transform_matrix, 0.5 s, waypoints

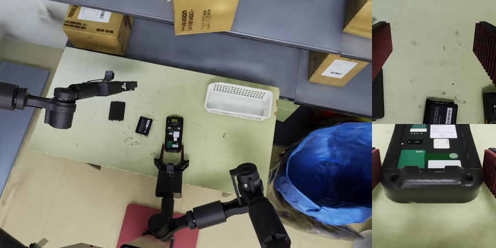R 414 -28 17, 91 14 -39, 15 -99 -1, 72. L 581 183 182, 51 -18 -84, 9 -96 26, 61. Camera 149 -137 1238, 29 6 -95, 21 -98 0
right matrix: 0.390 0.153 0.908 0.414 0.054 -0.988 0.143 -0.028 0.919 -0.006 -0.394 0.017; gripper: 0.072
left matrix: 0.854 0.085 0.514 0.581 0.207 -0.961 -0.184 0.183 0.478 0.264 -0.838 0.182; gripper: 0.061

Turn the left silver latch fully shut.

right matrix: 0.390 0.153 0.908 0.414 0.053 -0.988 0.143 -0.027 0.919 -0.008 -0.394 0.017; gripper: 0.086
left gripper: 0.062
